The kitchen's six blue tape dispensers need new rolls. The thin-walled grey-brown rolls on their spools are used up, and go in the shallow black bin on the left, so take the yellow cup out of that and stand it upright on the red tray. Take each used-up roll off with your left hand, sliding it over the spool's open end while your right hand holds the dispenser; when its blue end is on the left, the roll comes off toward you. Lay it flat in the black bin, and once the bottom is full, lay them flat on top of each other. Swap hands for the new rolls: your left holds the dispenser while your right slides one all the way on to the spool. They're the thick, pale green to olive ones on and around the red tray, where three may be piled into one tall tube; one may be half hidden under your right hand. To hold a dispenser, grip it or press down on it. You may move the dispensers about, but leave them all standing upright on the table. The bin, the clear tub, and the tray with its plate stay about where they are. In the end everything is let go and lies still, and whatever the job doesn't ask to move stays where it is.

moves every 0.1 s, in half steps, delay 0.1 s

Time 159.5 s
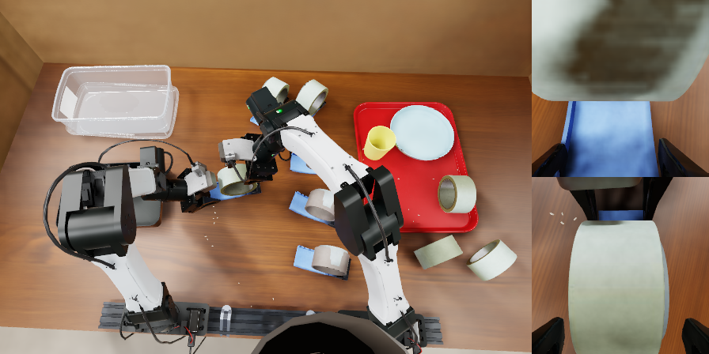C567 R488699338452587490480500598067 L465724331575563520525501403054

R540422515504500503500 L497496506
R549428524504510503500 L499496506
R559434535502522504500 L499496506
R590442562498548504500 L497472508502496502490
R613444583497570504500 L495446511502494502490
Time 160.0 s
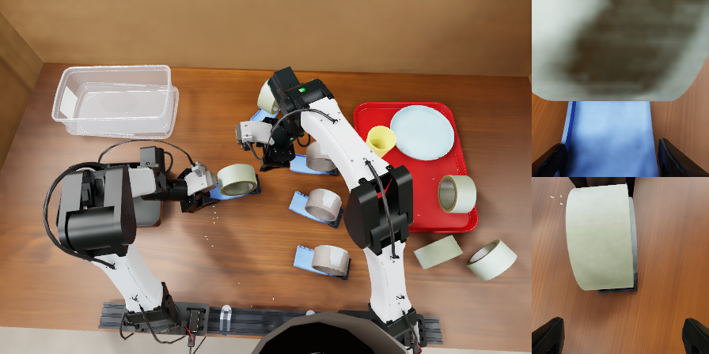C567 R499690344452588492489503599067 L465724331575563520525500403054

R628448593493584507460 L491442529504480502490
R625448598495590509460 L489442556510466499490
R620452592494586517460 L484458570505448495490
R619462586489584524472 L486476564495436491490
R613480571483572540486 L485488558488428487490
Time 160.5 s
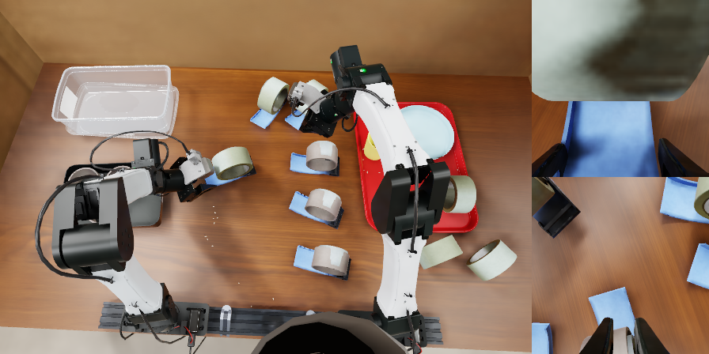C567 R527688364450586514542509590007 L461717341568564537542509409054

R602500560479560557500 L485490556484426486490
R570524530475538563500 L481486559486424486490
R539544505474518566500 L478484565490424487490
R505536487480506551500 L479486575491424489490
R486520484486500536500 L480492581493424491490
